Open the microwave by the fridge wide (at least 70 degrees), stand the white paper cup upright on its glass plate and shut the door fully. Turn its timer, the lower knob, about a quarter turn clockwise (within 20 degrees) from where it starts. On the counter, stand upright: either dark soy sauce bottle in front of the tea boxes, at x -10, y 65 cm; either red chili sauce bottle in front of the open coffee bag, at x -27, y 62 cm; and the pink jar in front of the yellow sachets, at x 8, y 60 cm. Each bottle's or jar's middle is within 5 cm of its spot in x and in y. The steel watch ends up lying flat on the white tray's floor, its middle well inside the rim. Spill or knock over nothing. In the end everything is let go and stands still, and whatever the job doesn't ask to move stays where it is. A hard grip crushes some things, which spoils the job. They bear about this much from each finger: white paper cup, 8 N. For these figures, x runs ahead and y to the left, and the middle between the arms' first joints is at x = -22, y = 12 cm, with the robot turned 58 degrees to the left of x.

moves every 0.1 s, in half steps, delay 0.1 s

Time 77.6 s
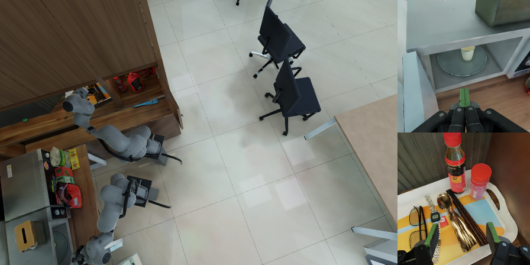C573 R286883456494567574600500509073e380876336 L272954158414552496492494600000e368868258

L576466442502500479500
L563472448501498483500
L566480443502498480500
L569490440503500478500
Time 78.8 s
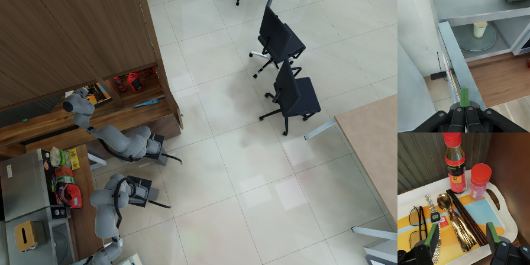C573 R286883456494567574600500509073e380876336 L295953142423564499491491599000e356866254

L517498463496502493500
L518496465496500493500
L518496465493500492500e421502481
L517496467493502492500
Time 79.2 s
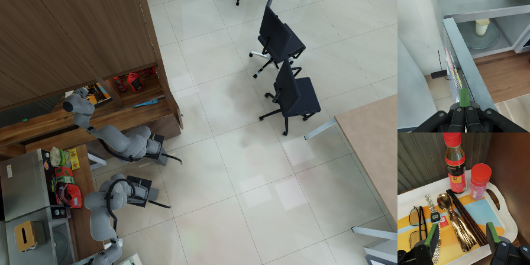C573 R286883456494567574600500509073e380876336 L297954139424565498490491599000e347866251

L514494472496502493500e436504485
L514494477496502495500
L511494482496500495500
L507492483496502495500
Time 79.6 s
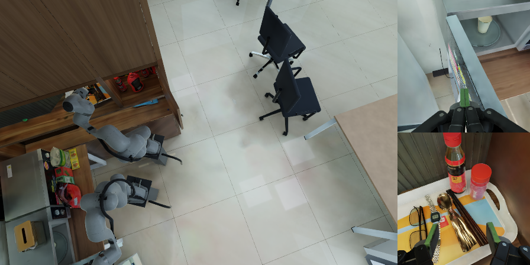C573 R286883456494567574600500509073e380876336 L298955137425566498490492599000e341866249

L506488486e486502496
L506488486
L505490488
L502494493
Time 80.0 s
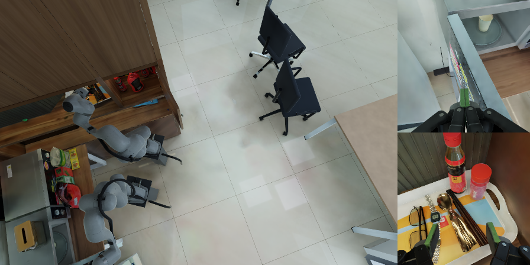C573 R286883456494567574600500509073e380876336 L299954136426567498491493599000e339866249

hold
hold
hold
hold
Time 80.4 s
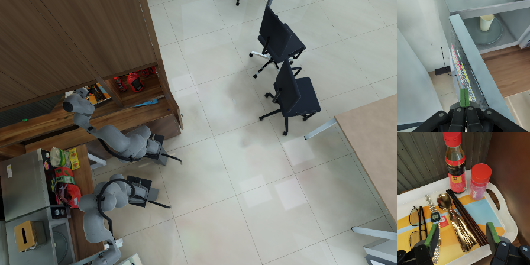C573 R286883456494567574600500509073e380876336 L299953135426568498491493599000e338866248

hold
L500528506
L499558511
L497572516
L496576520
L491560532
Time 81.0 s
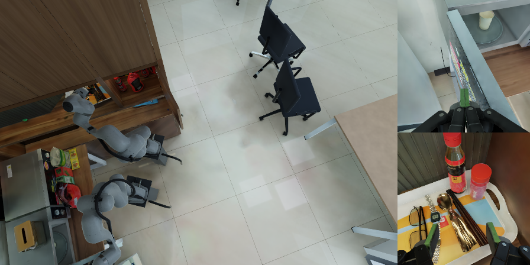C573 R286883456494567574600500509073e380876336 L298960137426567498492493599000e336867248

L487542544
L483524564503494501500
L478510589506494504500
L473494599509494510500
